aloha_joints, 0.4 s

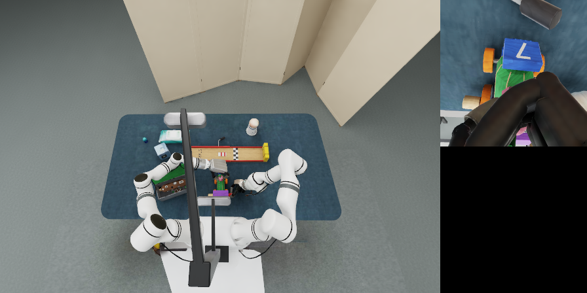R joints 69 -81 4 -110 27 33 -34, 208 -74 37, -47 78 -42, 65 -1 -76, 22, tips -17 97 116, -34 122 143, -32 80 87, -42 81 67, -56 83 55. L joints -53 -104 -49 -55 34 -46 91, 301 -17 82, -51 -8 -86, 14 -99 1, 26, tips -4 95 118, 13 124 145, 18 80 84, 35 78 77, 50 82 63. Camera -43 -29 1260, 43 1 -90, -2 -100 -2
[-0.917, -1.818, -0.856, -0.968, 0.601, -0.807, 1.589, 0.26, -0.004, 0.095, 0.118, 0.013, 0.124, 0.145, 0.018, 0.080, 0.084, 0.035, 0.078, 0.077, 0.050, 0.082, 0.063, 1.203, -1.421, 0.064, -1.911, 0.475, 0.582, -0.602, 0.21, -0.017, 0.097, 0.116, -0.034, 0.122, 0.143, -0.032, 0.080, 0.087, -0.042, 0.081, 0.067, -0.056, 0.083, 0.055]

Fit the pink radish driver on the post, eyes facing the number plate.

[-0.739, -1.727, -0.722, -1.387, 0.653, -0.305, 1.404, 0.09, -0.004, 0.095, 0.118, 0.013, 0.124, 0.145, 0.018, 0.080, 0.084, 0.035, 0.078, 0.077, 0.050, 0.082, 0.063, 1.203, -1.421, 0.064, -1.911, 0.474, 0.582, -0.602, 0.03, -0.017, 0.097, 0.116, -0.034, 0.121, 0.143, -0.032, 0.080, 0.087, -0.042, 0.081, 0.067, -0.056, 0.083, 0.055]
